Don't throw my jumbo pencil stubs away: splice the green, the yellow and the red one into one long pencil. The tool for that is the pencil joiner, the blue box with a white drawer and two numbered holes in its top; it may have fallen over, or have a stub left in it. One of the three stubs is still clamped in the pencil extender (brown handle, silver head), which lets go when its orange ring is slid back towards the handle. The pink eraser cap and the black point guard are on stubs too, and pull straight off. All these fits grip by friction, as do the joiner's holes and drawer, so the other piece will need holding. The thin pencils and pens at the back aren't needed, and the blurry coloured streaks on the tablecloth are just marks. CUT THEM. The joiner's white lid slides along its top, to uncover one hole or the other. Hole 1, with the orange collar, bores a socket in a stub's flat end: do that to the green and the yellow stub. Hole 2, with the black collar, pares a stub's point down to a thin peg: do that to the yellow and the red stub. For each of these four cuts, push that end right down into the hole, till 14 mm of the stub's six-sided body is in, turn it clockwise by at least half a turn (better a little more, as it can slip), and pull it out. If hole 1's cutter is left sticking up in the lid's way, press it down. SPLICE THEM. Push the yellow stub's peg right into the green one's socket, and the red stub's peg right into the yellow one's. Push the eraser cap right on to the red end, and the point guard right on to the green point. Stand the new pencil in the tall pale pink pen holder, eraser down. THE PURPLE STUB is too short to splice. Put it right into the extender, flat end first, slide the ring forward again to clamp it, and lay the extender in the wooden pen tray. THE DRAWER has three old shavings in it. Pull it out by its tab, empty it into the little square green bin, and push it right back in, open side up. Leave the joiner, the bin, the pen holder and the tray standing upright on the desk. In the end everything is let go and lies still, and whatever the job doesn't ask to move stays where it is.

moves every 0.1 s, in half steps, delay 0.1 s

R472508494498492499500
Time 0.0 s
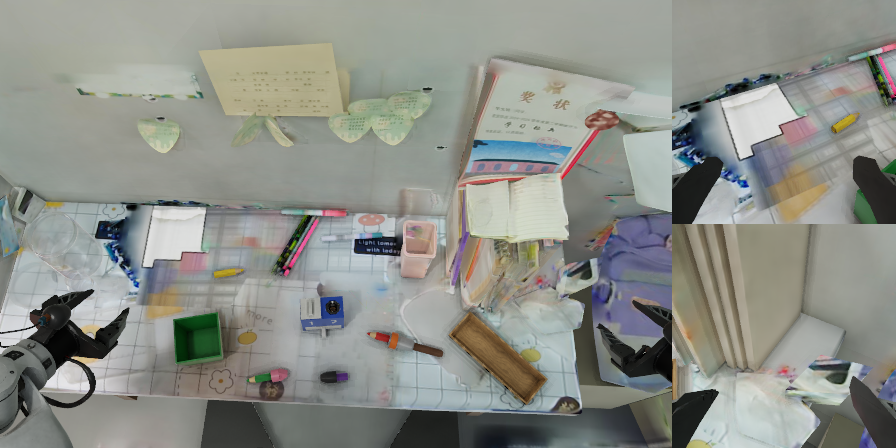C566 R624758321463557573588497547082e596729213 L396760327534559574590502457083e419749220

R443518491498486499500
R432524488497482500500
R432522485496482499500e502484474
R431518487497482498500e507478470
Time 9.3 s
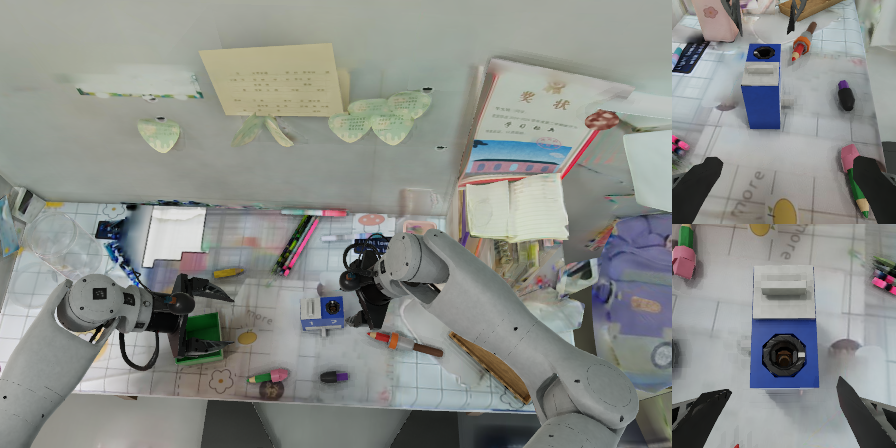C566 R503783330454589496493501600067e588715277 L452772320578563507509501400083e379713241

R508500503e510430527
R506500505e504430528
R505500504e498430526
R506500502e494430525
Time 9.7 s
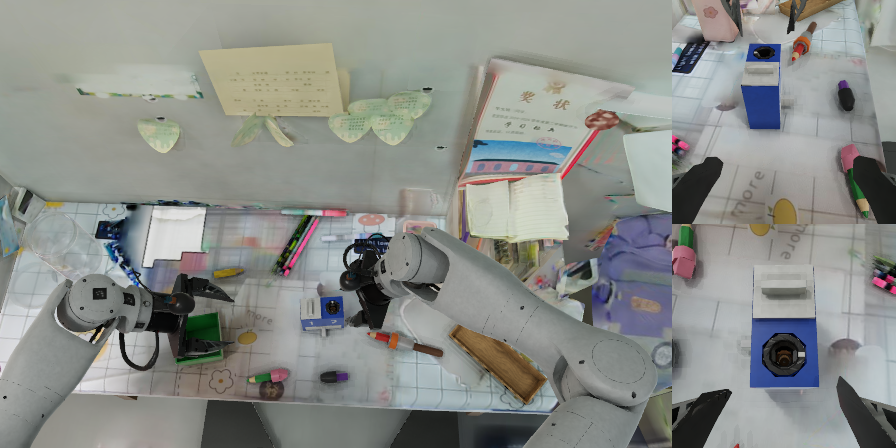C566 R503783330454589496493501600067e590702282 L452772320578563507509501400083e379713241

R503500502e488430526
Re481430526
R503498502e477430525
R505498504e479446519
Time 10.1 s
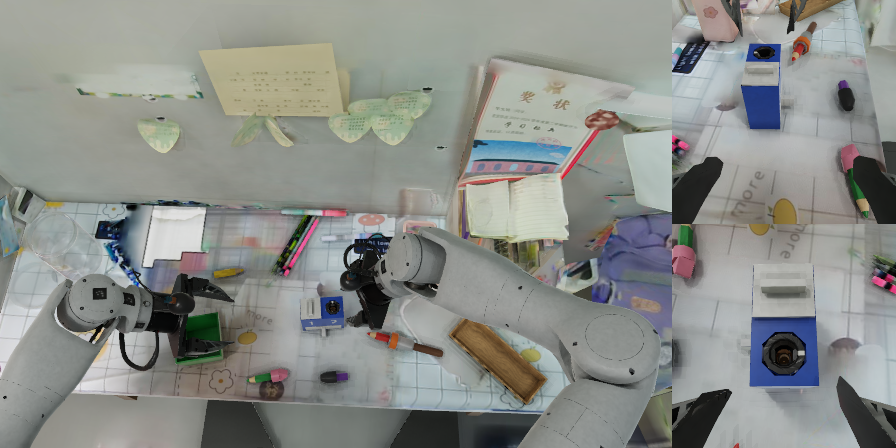C566 R503783330454589496493501600067e588689287 L452772320578563507509501400083e379713241

R505500504
hold
hold
hold
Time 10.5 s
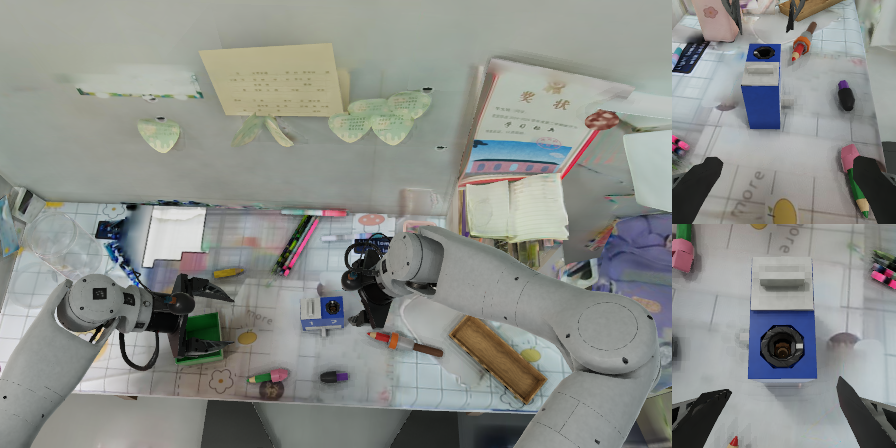C566 R504783331455589496493501600067e585683289 L452772320578563507509501400083e379713241

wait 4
R491518499
R482534497
R486530492
R489526495
R490526497
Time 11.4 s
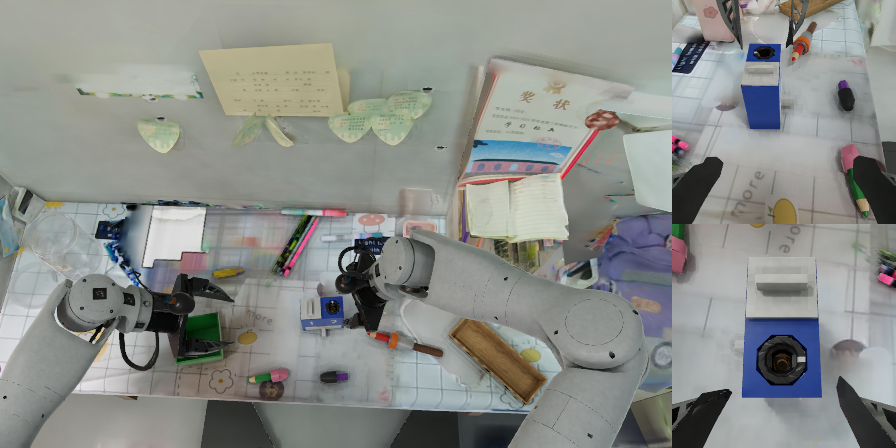C566 R501788331455589497492500600067e583686290 L452772320578563507509501400083e379713241

R488526496
R494516498
R495512496
R494514498
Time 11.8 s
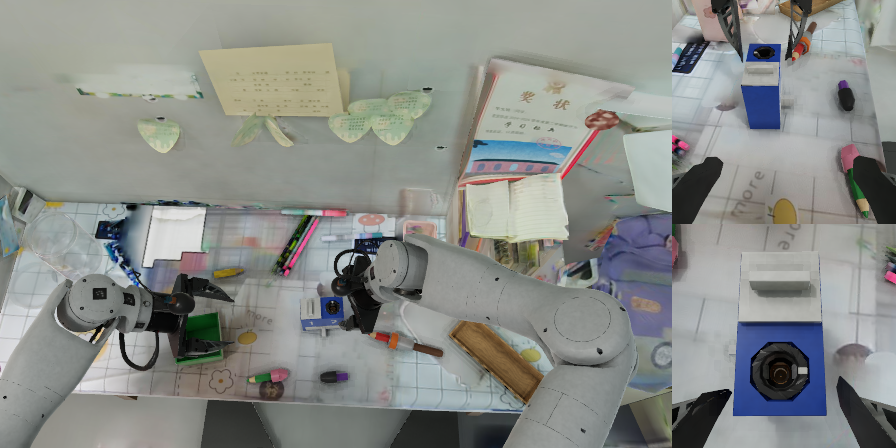C566 R499791331455589497493500600067e581688292 L452772320578563507509501400083e379713241

R492516497
R494514498
R495512496
R495514496
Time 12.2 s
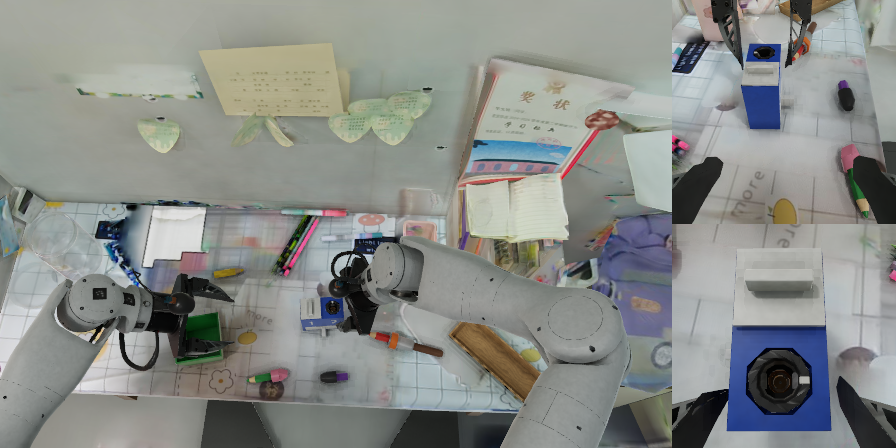C566 R498794331455589496493500600067e579690292 L452772320578563507509501400083e379713241

R497510498
R498506499
hold
hold
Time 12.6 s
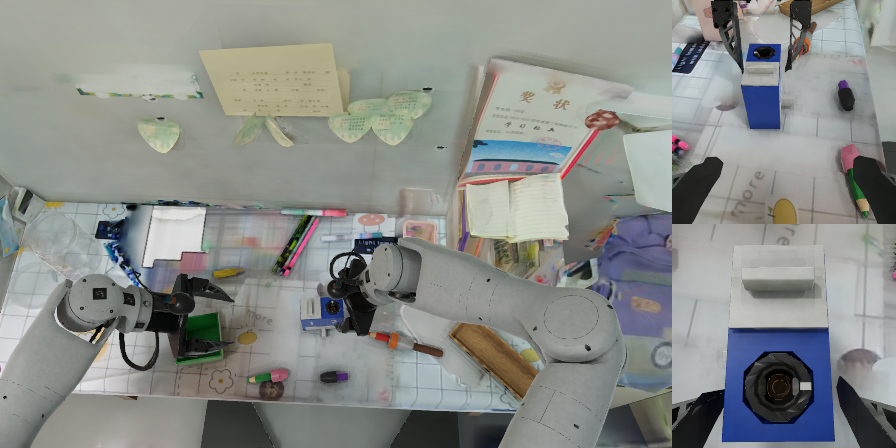C566 R497795331455589497493500600067e579690293 L452772320578563507509501400083e379713241

hold
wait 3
R500500500502500501463 L500500500500500500460
R500500500502500501463 L500500500500500500460
R501500498500500500476 L500500500500500500460
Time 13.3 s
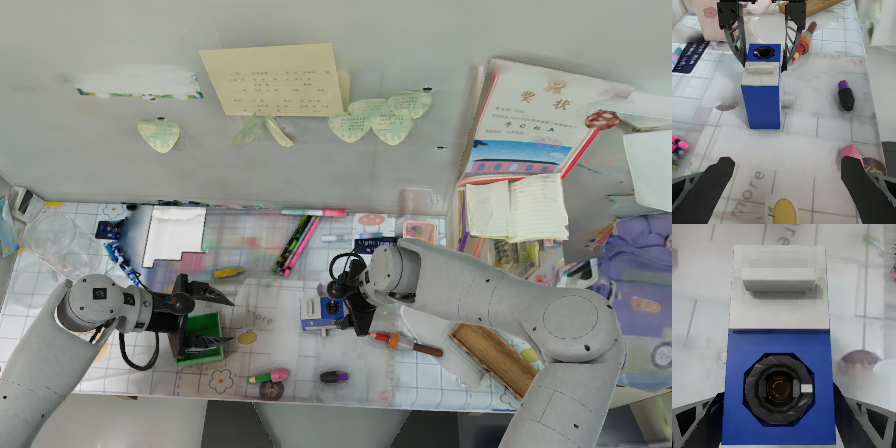C566 R497796330454589497492500600049e579691293 L452772320578563507509501400059e379713241

R503500500500500500487 L500500500500500500479
R503500500500500500487 L500500500500500500492
R503500500500502500487
hold
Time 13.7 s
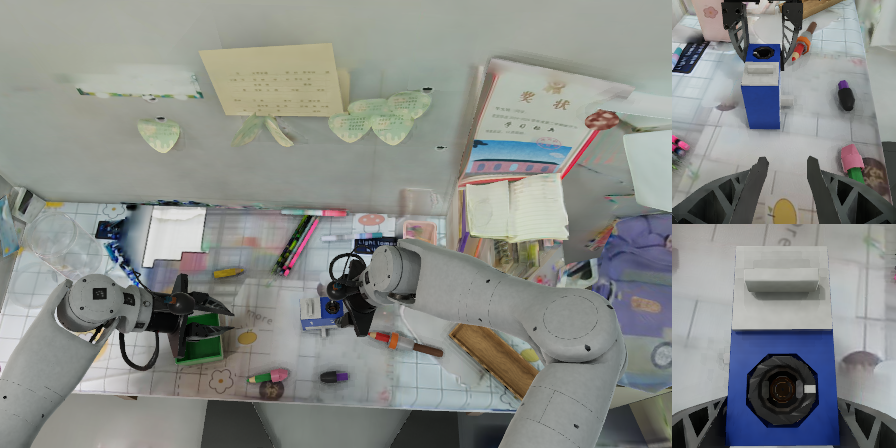C566 R497796330454589497492499600044e579691293 L452772320578563507509501400029e379713241

hold
L510506500499494502500
L518514498499486502500
L525516493499484502500
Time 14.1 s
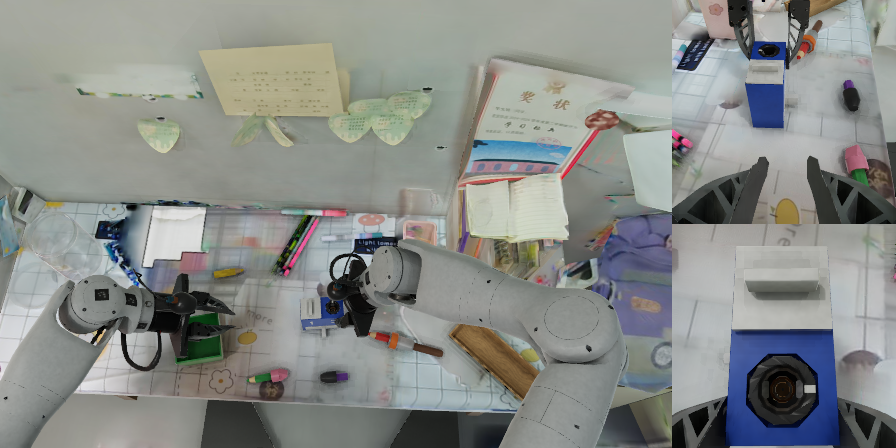C566 R497796330454589497493499600044e579691293 L453773321577563510513501401029e379713241

L524518490499486502500
L526516492500486500500
L525516493500484500500
L527516490497484500500
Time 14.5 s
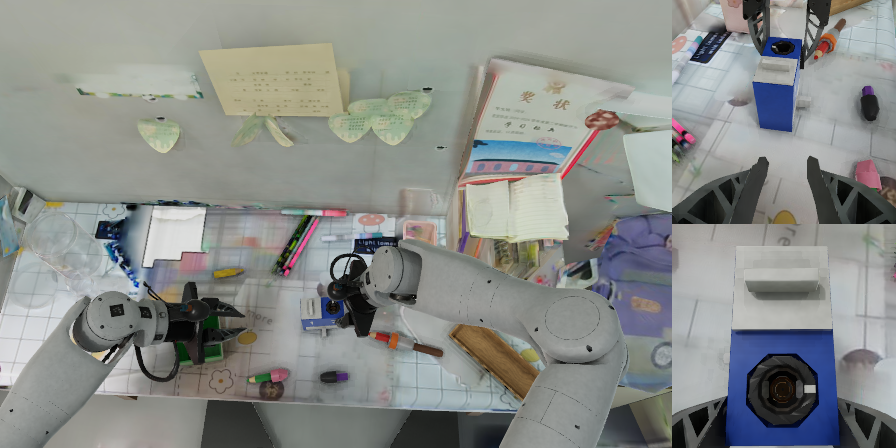C566 R497796330454589497493500600044e579691292 L457776321574564520524501403029e379713237

L529516491497484500500
L522510494500490500500
R500496500 L522510494501490498500
R501494498500504500490 L522514496501484498500
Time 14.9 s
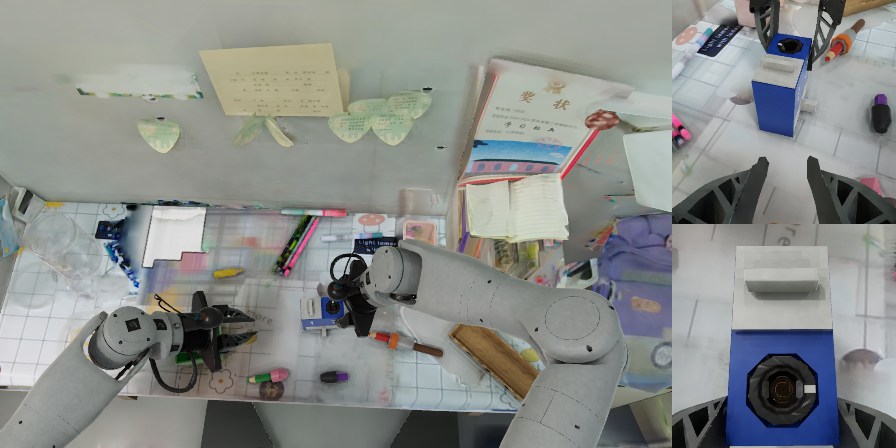C566 R497796330454589497493500600044e579691292 L461779320571565527534501406029e380715234

R501492498500508500490 L527518493498484499500
R497490500500506500490 L526514492498486499500
R497492500500510503490 L527514493501486498500
R497494500502516501490 L526516492501486498500
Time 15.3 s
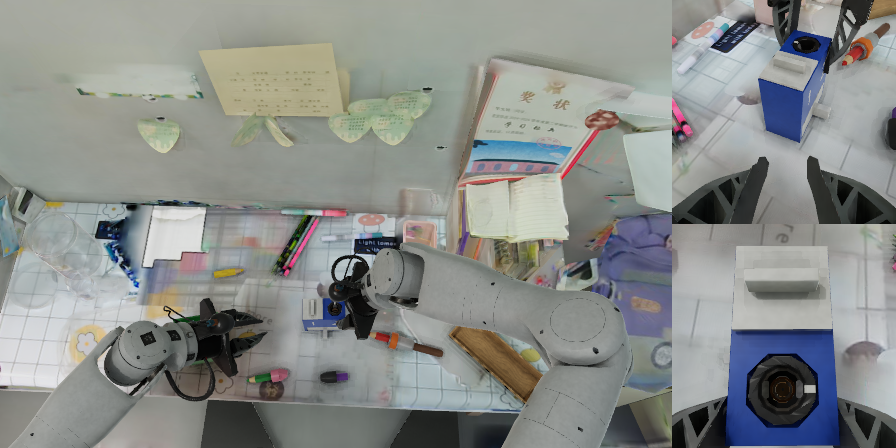C566 R498795330455589499498500600044e581691291 L465782320568564536545502411029e381718231

R501496496500520500490 L529518491500484497500
R496494492500516503490 L525514493498486499500
R498496496500516503490 L529514491500486497500
R499498494499518502490 L528514496501486498500
